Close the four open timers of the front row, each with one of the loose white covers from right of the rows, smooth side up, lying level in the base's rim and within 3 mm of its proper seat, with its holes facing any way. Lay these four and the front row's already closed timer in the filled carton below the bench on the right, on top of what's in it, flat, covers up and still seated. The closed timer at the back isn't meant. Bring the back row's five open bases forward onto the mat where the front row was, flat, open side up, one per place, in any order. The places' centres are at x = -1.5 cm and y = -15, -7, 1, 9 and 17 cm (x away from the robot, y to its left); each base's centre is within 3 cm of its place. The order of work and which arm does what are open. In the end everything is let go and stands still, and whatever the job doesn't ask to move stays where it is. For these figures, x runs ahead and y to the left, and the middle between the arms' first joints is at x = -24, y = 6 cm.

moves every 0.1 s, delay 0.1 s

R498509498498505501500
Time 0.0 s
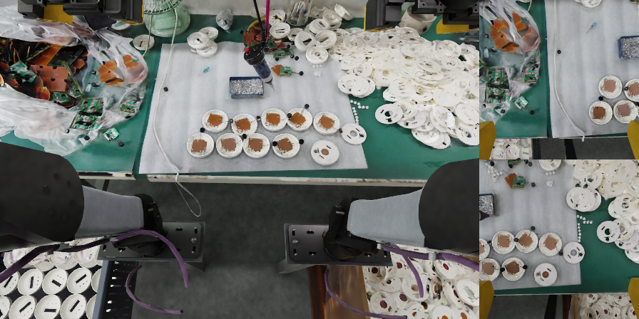C563 R564562338501589546600500497093 L448562343504588548600499495093

R496518495496510503500
R495528492494515504500
R495528491495519504500
R496526491496522503500
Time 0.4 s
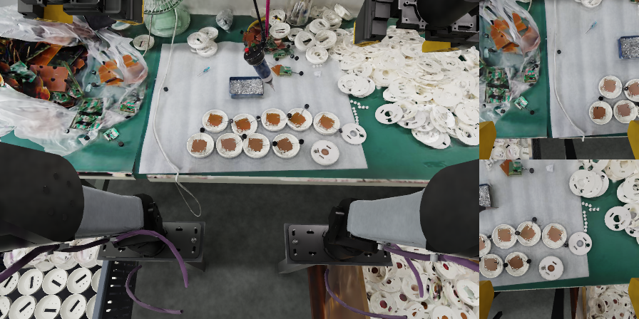C563 R561572336500593537599504488093 L448562343504588548600499495093

R496526491496524502500
R497527492496525502500
R497529491495526503500
R498529491495526503500
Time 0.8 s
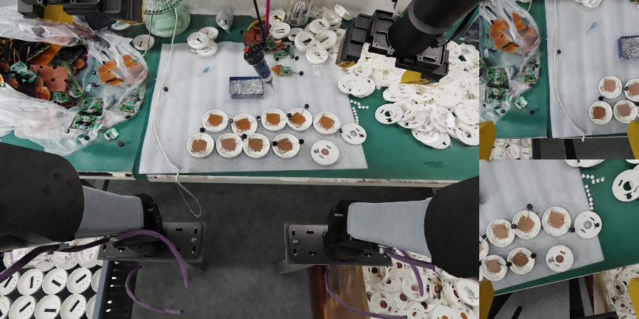C563 R558583333503596527595506468093 L448562343504588548600499495093

R497530491495527503500
R497531491495527503500
R496532491495527503500
R496533491494527503500
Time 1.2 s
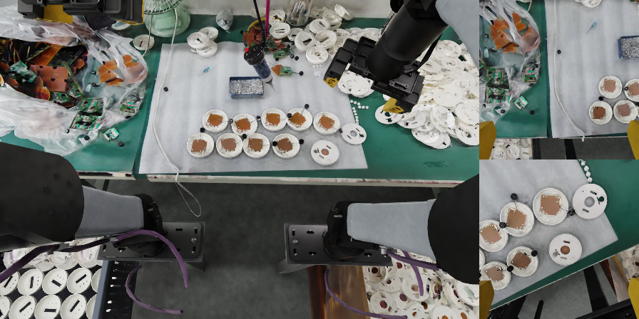C563 R556595329504598518584506446093 L448562343504588548600499495093

R495535491493527503500
R495538491492528503500
R494541490490528503500
R494542490490528504500
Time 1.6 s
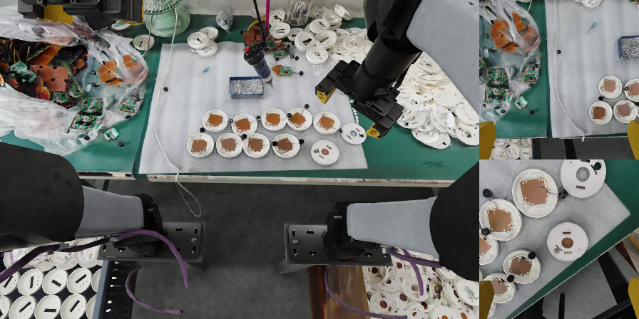C563 R554607326503600508568504427093 L448562343504588548600499495093

R494539492491526504500
R495528494493521503500
R495523496496514503500
R495520497498508502500
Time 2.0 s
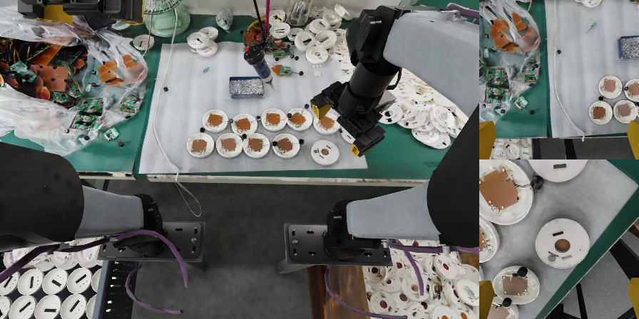C563 R553617325501600500552500415093 L448562343504588548600499495093

R495521496498505502500
R496519496498503501500
R496516496498502501500
R496511496
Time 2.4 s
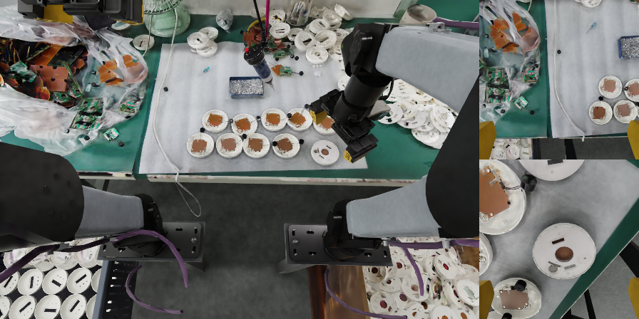C563 R553623324501600501549500413093 L448562343504588548600499495093

R496510496
R497511495497501501500
R497512494497501501500
R497512494497501501500
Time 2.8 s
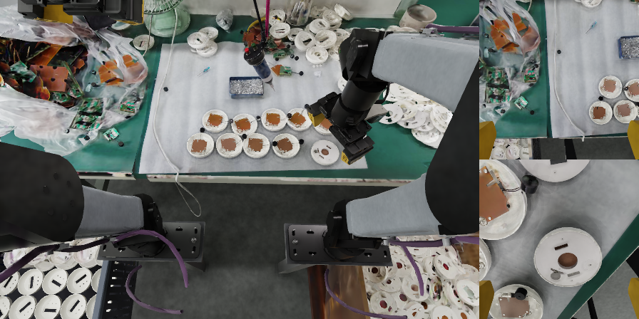C563 R553625325501600501549501413093 L448562343504588548600499495093

R497509494497501501500
R497506494497501501500
R497504494497501501500
R497503493496501501500
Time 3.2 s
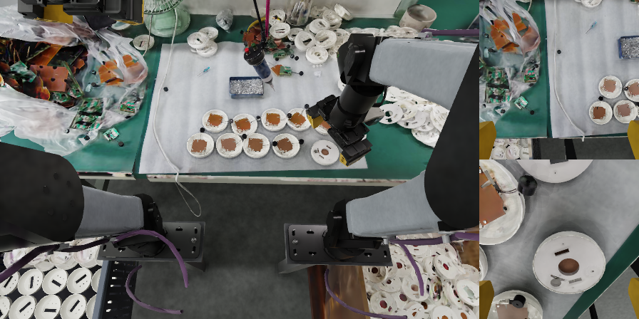C563 R553627325501600502549501413093 L448562343504588548600499495093

R497503492496501501500
R497503492496501501500
R497502492496501501500
R498502493497501501500
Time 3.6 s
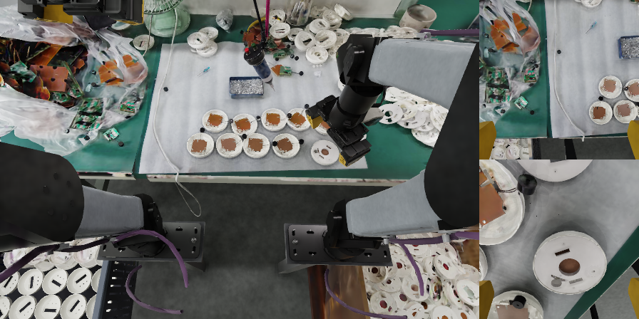C563 R552627325501600502548501412093 L448562343504588548600499495093

R499501494497500501500
R499501494
R500500495
R500500496
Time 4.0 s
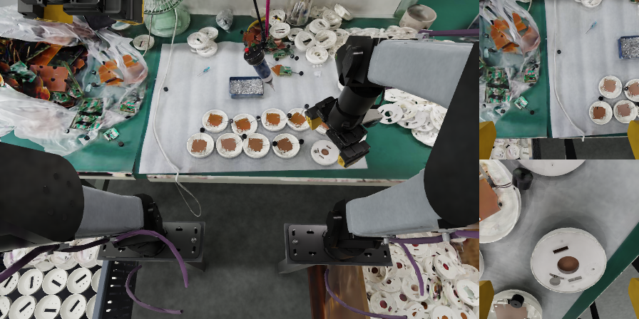C563 R552628324500600500548500412093 L448562343504588548600499495093

R501500497
hold
hold
hold
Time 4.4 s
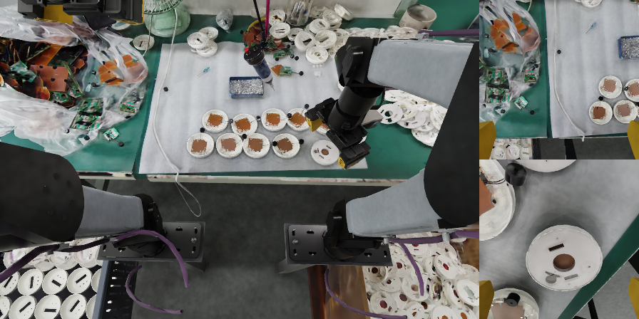C563 R552627323500600499548499412093 L448562343504588548600499495093

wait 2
R500506500
R501511500
R501514500
R501513506503500500500
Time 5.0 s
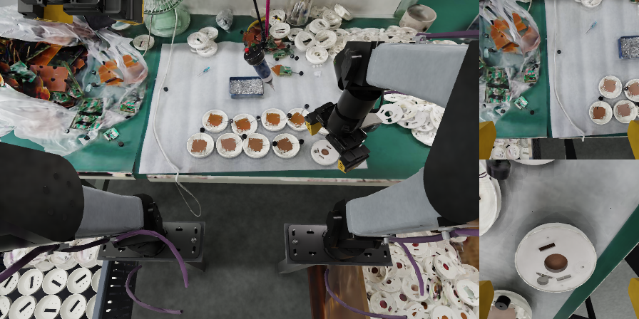C563 R552630320499600494548495412093 L448562343504588548600499495093

R501510511505500499500
R502509512506500499500
R502509512506500499500
R502509511506500499500
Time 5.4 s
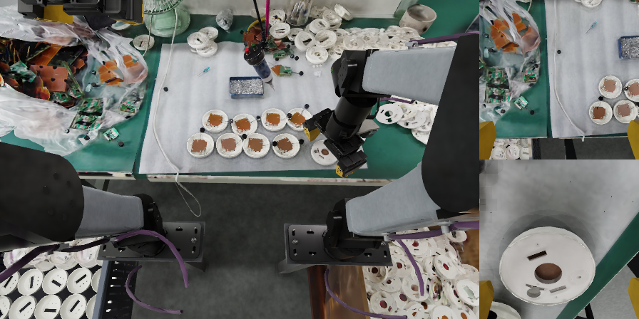C563 R552633320499600494548495412093 L448562343504588548600499495093

R502507512505500499500
R502504512505500499500
R502502512505500499500
R502501511505500499500
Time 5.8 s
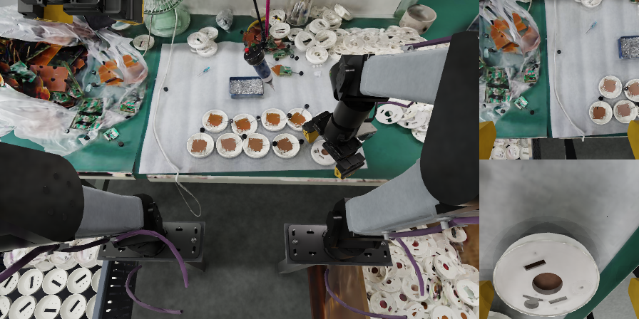C563 R552635320499600495548496412093 L448562343504588548600499495093

R502501510505500499500
R502501510505500499500
R502500508504500499500
R502500506
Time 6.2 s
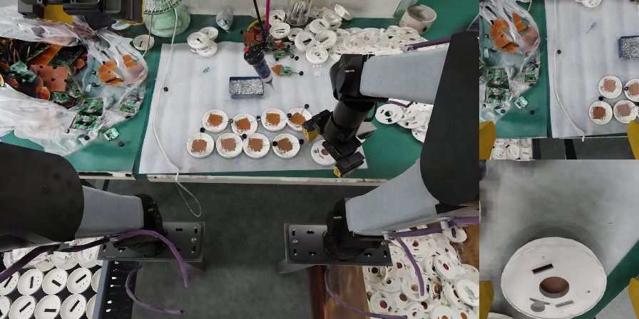C563 R552635322500600498548498412093 L448562343504588548600499495093

R502500503
R502499502
R502499500
hold
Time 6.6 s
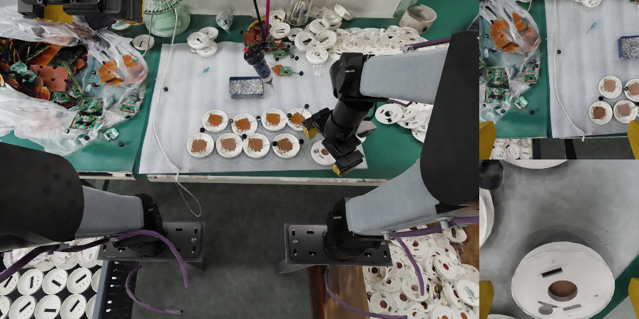C563 R552635323500600499548499412093 L448562343504588548600499495093

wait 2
R501500499500500500468
R501500499500500500468
R501500499500500500482
hold
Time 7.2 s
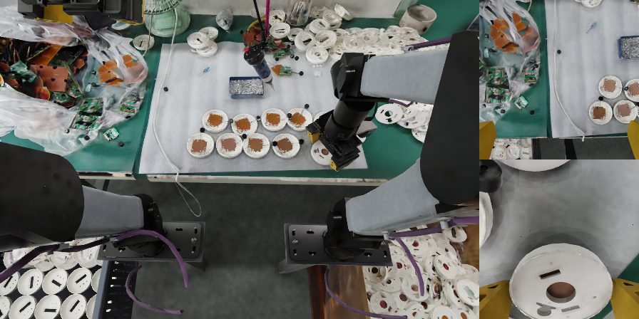C563 R552635323500600499548499412065 L448562343504588548600499495093

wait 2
R500489500500500500487
R500479500
R507466498
R514455498
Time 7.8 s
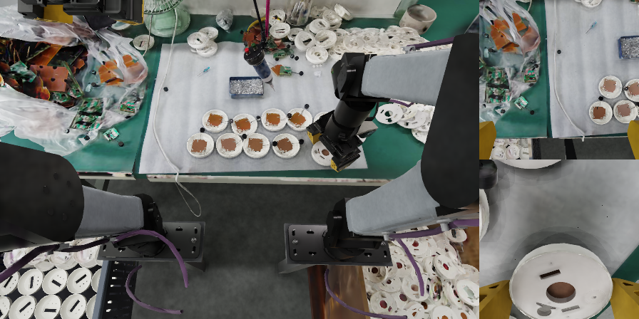C563 R552633322500600499548499412064 L448562343504588548600499495093

R526463493500501500490
R534476485498501500490
R537489478496501500490
R537492478497499500490
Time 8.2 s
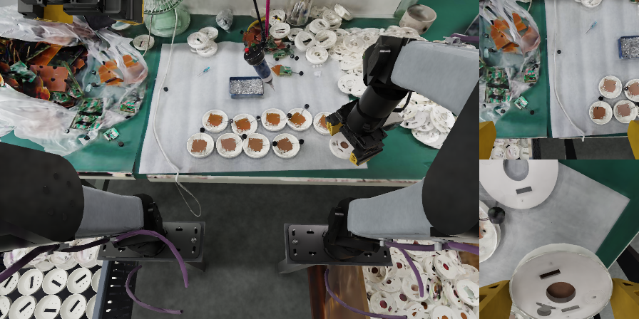C563 R563625320500600500542500409064 L448562343504588548600499495093

R534493478498498500490
R533494476499497500490
R531495474499497501490
R529497472498497501490
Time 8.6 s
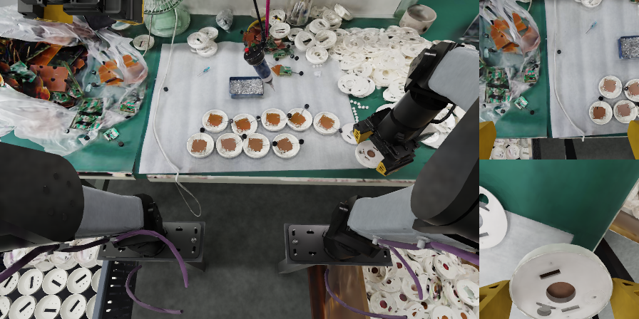C563 R576624314500600501538501408064 L448562343504588548600499495093

R526498469498497501490
R524498468498496501490
R523497467499496501490
R522497467499496501490
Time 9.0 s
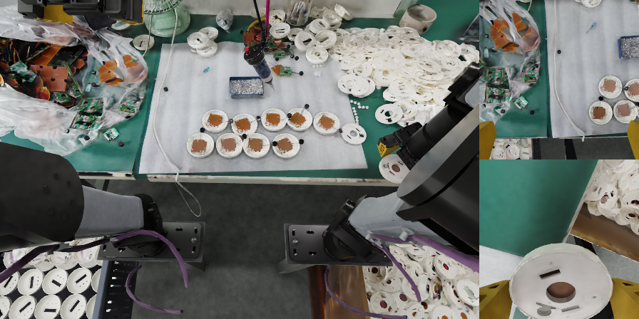C563 R587624304500600500535500406064 L448562343504588548600499495093

R519498466499496501490
R517498466499496502490
R516498465499497502490
R517498465499497501490
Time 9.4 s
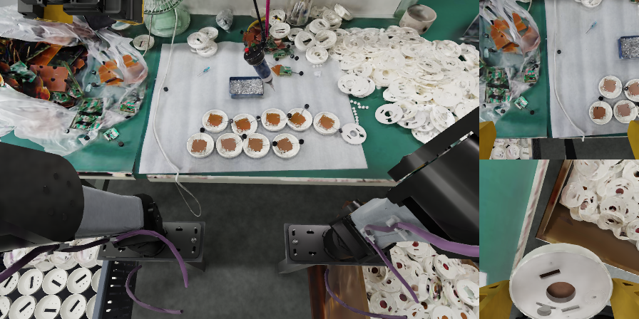C563 R595624292500600500532500405064 L448562343504588548600499495093

R519501466499497501490
R522504467500497502490
R518504479500496502490
R525507484501496500490
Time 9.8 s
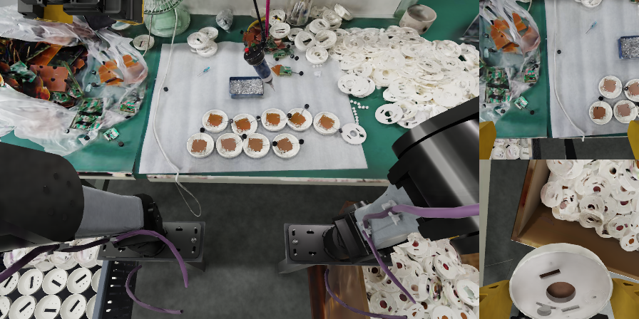C563 R598626280496600498529500404064 L448562343504588548600499495093

R535509486502496496490
R541511484502498495490
R544516486502500495490
R546519489502499494490
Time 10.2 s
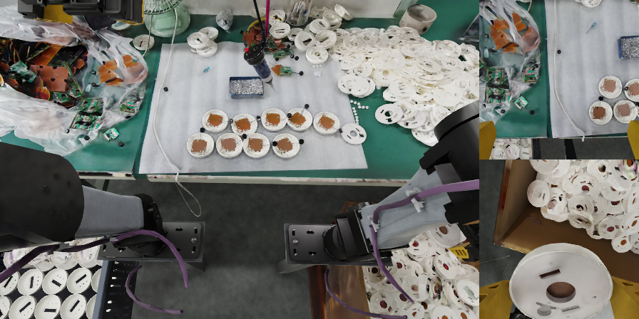C563 R605631274494600499529501404064 L448562343504588548600499495093

R543517493501499494490
R544519492501500494490
R546520491501501494490
R543518491501501494490
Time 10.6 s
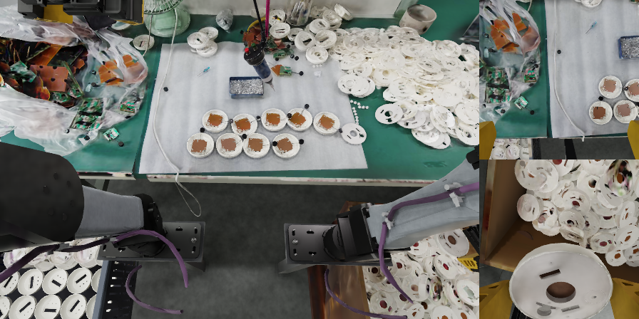C563 R613639270494600499528501404064 L448562343504588548600499495093

R543521491501501494490
R544522490501501494490
R541520491501502495490
R542522490501502495490
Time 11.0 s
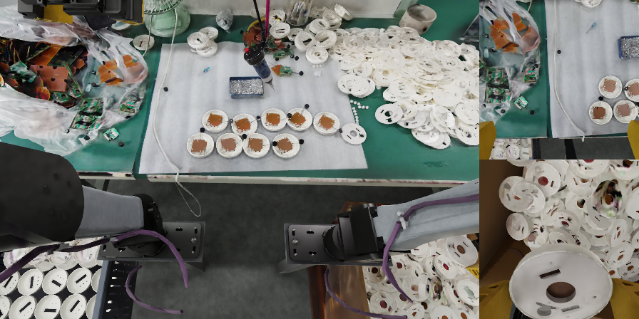C563 R622647266495600499525501403064 L448562343504588548600499495093

R542523490501502495490
R540521491501502495490
R539523490501502496490
R540524489501502496490
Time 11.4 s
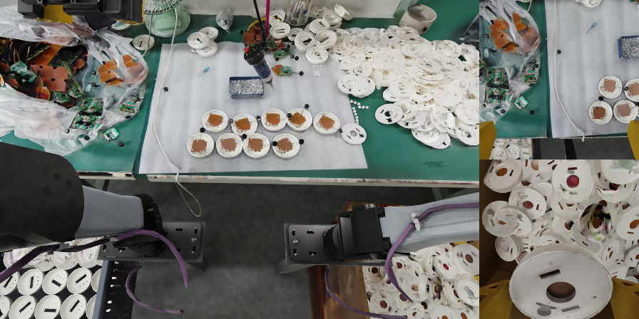C563 R631654263496600500523501403064 L448562343504588548600499495093

R538523490501502497490
R538526490501502497490
R538527489501502497490
R535525491501502497490
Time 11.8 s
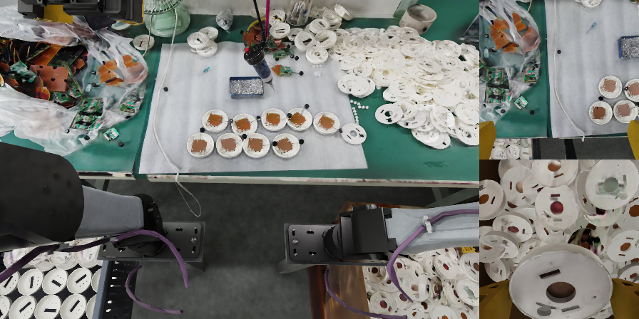C563 R641662259497600500520500402064 L448562343504588548600499495093

R535526490501502498490
R535528489501502498490
R530523491
R523528492501502500490
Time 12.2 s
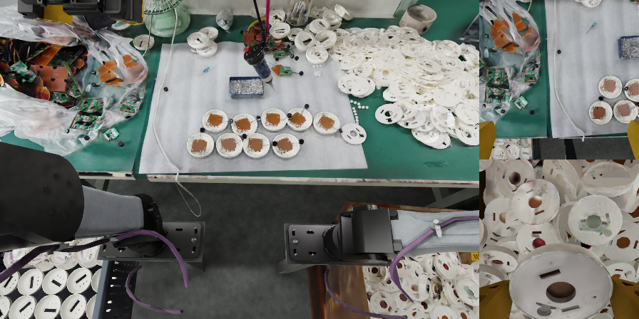C563 R651670255499600499518500402064 L448562343504588548600499495093

R520531493501502500490
R520531494
R509531497
R503527499
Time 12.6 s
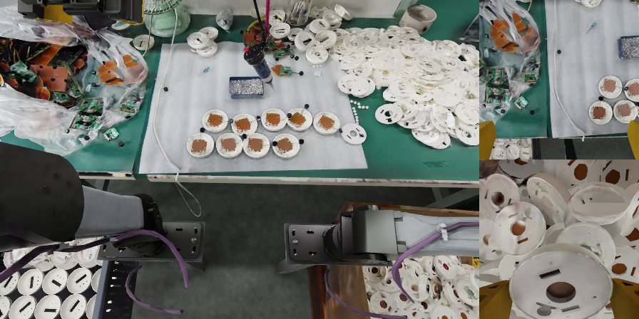C563 R654678252498600500516500401064 L448562343504588548600499495093

R503524500
R504522500
R502521501
R502519501
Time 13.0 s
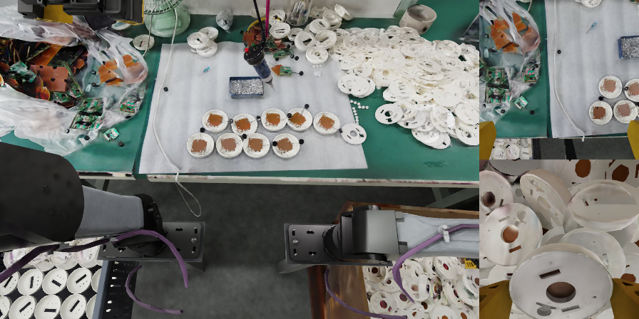C563 R654683252498600499516500401064 L448562343504588548600499495093

R500518501
R497518502
R495519502
R493520502
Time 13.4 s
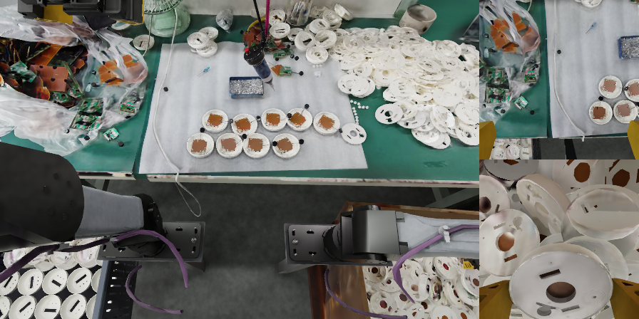C563 R655685252500600499516499401064 L448562343504588548600499495093

R493518503
R494515503
R496513502
R496512502
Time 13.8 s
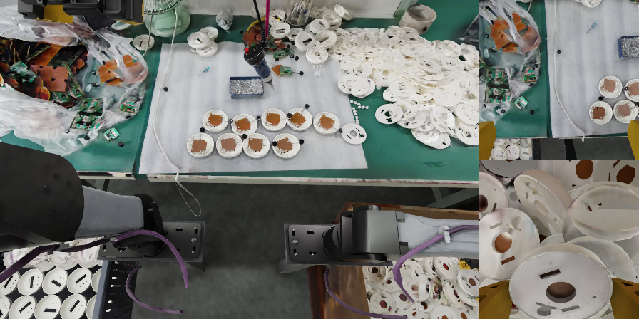C563 R654686252500600499516499401064 L448562343504588548600499495093

R496512502
R496510502
R498506502
R499505502
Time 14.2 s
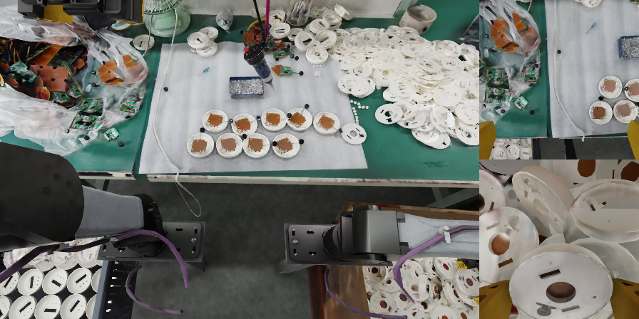C563 R653688252499600499516499401064 L448562343504588548600499495093

R499505502
R499505502
R499505502
R498504501
R498504501
R498504501
R498504501
R498504501
R498504501
R499502500
R500500500
R500500500500501501520
R501500500500501501520
R501499500500501501515
R505494500
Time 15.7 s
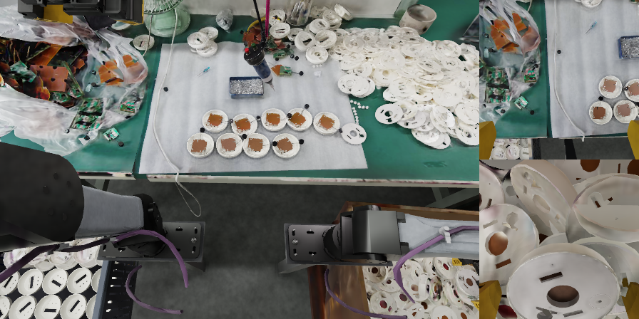C563 R652689252498600500516500401083 L448562343504588548600499495093

R505494500
R504494500
R504484500
R503473500
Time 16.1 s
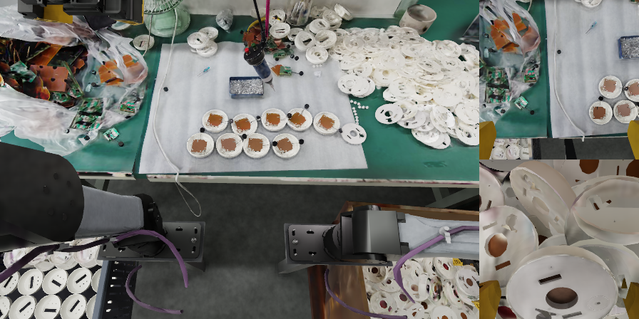C563 R653689252498600500516500401083 L448562343504588548600499495093

R498454503
R493435506500502499500
R485424512500503498500
R480423517500504497500
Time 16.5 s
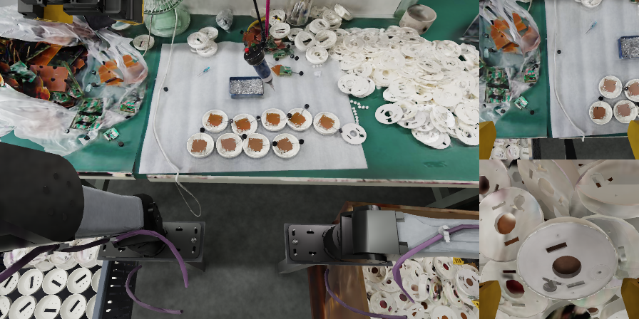C563 R649680253496600500515500401083 L448562343504588548600499495093

R472432522500504497500
R464440526500504499500
R461443527500505500500
R463442526500505499500
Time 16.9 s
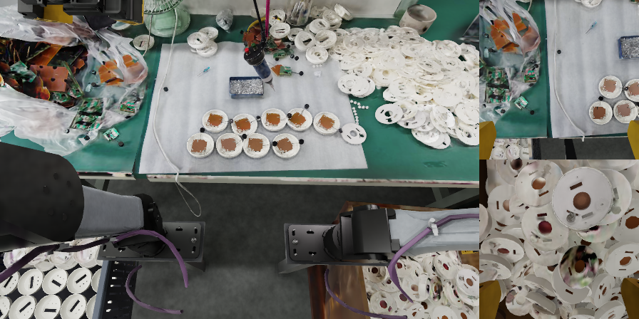C563 R639663259497600500512500401083 L448562343504588548600499495093

R464441525500506499500
R462442525500506499500
R458444525500506500500
R455446524500506501500
